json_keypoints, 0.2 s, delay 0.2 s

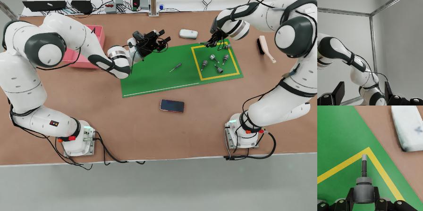R 581 -377 95, 15 37 -92, 92 -39 -1, 33. L 423 -46 366, 14 -83 54, -9 54 84, 64. Camera -174 26 1018, 31 -2 -95, -4 -100 1
{"right": {"points": [563.3, -421.2, 205.2, 556.9, -366.8, 95.2, 605.7, -387.3, 95.0]}, "left": {"points": [407.0, 53.3, 300.5, 419.7, -23.6, 400.9, 427.2, -68.5, 330.4]}}

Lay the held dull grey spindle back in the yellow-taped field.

{"right": {"points": [552.8, -428.8, 194.6, 564.0, -378.0, 86.0, 582.9, -386.3, 86.0]}, "left": {"points": [406.9, 53.3, 300.4, 419.6, -23.5, 401.0, 427.3, -68.6, 330.3]}}
